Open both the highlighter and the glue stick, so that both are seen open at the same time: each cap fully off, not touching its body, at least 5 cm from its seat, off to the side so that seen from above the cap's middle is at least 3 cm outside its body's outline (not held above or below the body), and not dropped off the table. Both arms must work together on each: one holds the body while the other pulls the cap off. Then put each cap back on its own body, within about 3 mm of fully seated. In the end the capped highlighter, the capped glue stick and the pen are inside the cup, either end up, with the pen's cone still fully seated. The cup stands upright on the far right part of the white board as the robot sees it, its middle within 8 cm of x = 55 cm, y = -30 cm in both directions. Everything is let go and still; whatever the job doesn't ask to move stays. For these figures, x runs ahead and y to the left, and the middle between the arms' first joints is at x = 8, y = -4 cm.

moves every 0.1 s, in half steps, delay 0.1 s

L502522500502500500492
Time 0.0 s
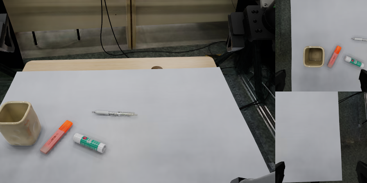C545 R562572350502589546600497502090 L426573348501589546600498502090

L502544500504502500492
L504568498508502500484
L504570502516502503487
L503544510518502503493
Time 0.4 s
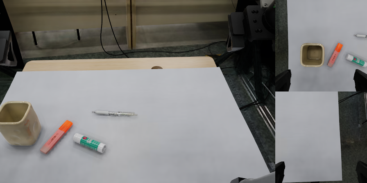C545 R562572350502589546600497502090 L426586346502590544600497502071

L501542518520502503486
L503548522522502503487
L505552514518504501493
L505550514518504501485
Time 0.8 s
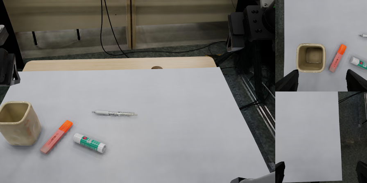C545 R562572350502589546600497502090 L426597345501588548600498502058

L505540520522504501485
L507542518520504501493
L507534516518504501500
L505510518516504501500
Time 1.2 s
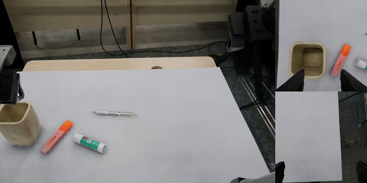C545 R562572350502589546600497502090 L427607346500585552600499502043

L505504518516504501490
L507504514514504499490
L510514508510504499494
L510514506508504498500
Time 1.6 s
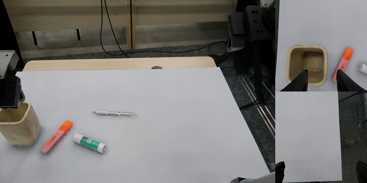C545 R562572350502589546600497502090 L426609347500583555600500501034

L508510508510504499500
L508508508510504499500
L508506508510504499500
L508504508508504498500
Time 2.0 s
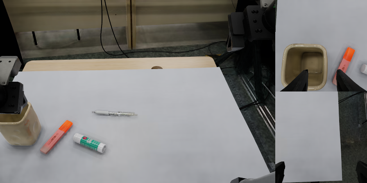C545 R562572350502589546600497502090 L427613347500582557600500501034

L508500506506504498500
L508496506506504498500
L508494504506504498500
L508496502504504498500
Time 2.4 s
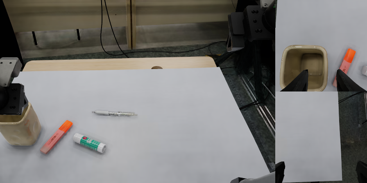C545 R562572350502589546600497502090 L427613348499582558600500501034

L508496502504504498500
L508496502504504498500
L508496502
L506498500
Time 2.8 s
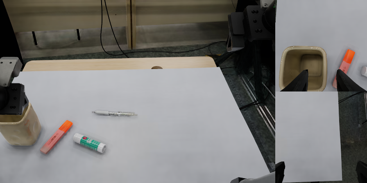C545 R562572350502589546600497502090 L427613348500581559600499500034

L504498500
hold
hold
hold
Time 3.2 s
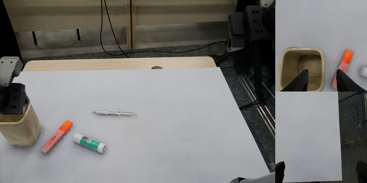C545 R562572350502589546600497502090 L428612348501580559600499499034

L500522506
L499540512
L499544512498502500500
L497538516
L497526520
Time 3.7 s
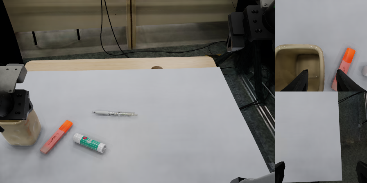C545 R562572350502589546600497502090 L428620349502582558600499498034

L497524518
L499524516
L497516512
L497514512
